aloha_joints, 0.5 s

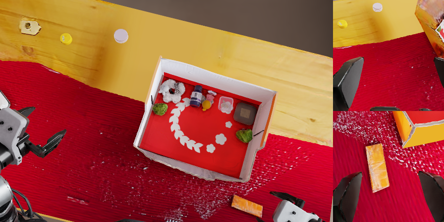R joints 3 -44 -25 -5 3 -1 91, 177 -235 61, 21 65 -73, 96 -29 2, 62. L joints -6 47 53 -42 1 85 -83, 222 281 170, 76 -31 -57, -34 -94 6, 82. Camera 162 3 857, 21 6 -98, 26 -96 0
[-0.104, 0.819, 0.931, -0.736, 0.025, 1.490, -1.450, 1.00, 0.059, -0.767, -0.432, -0.091, 0.057, -0.016, 1.591, 0.75]

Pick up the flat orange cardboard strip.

[-0.104, 0.819, 0.931, -0.736, 0.025, 1.490, -1.450, 1.00, 0.047, -0.878, -0.241, -0.049, 0.020, -0.131, 1.531, 0.73]
